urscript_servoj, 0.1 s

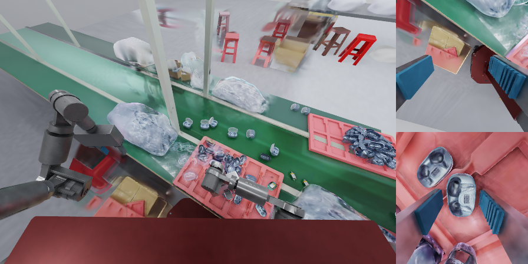R joints 123 -110 22 52 22 -101 48, 217 -148 42, -11 -29 -95, -31 92 -24, 48. L joints -117 -76 112 -114 -31 133 -37, 342 389 266, -3 0 -100, 2 -100 0, 74. Torso joints 249. Base. Camera 59 1 814, 59 1 -81, 1 -100 -1
servoj([2.1414, -1.9217, 0.3857, 0.9086, 0.3841, -1.7672, 0.8314]) # right
rq_move(89) # right
servoj([-2.0494, -1.3312, 1.9504, -1.9927, -0.5408, 2.3293, -0.6432]) # left
rq_move(0) # left
set_torso([0.249])
set_base([0.000, 0.000, 0.0000])

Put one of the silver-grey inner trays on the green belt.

servoj([2.1428, -1.9181, 0.3771, 0.9080, 0.3908, -1.7555, 0.8334]) # right
rq_move(233) # right
set_base([0.000, 0.000, 0.0001])
